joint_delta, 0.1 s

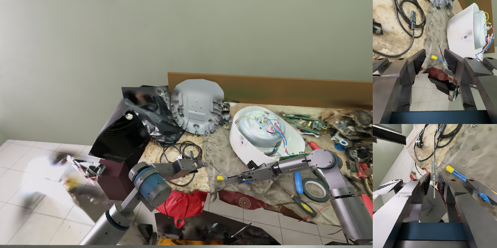R joints 118 -66 -99 -82 64 88 -23, 446 -190 99, 21 62 -75, 59 -69 -41, 20. L joints -89 -112 141 -103 16 72 -63, 479 -63 149, 50 -51 -70, 12 -76 64, 44. Torso joints 232. Base. Camera 51 0 808, 73 0 -68, 0 -100 0

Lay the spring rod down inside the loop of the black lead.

R469465518478473464600484 L500500500500500500500499 B500500500
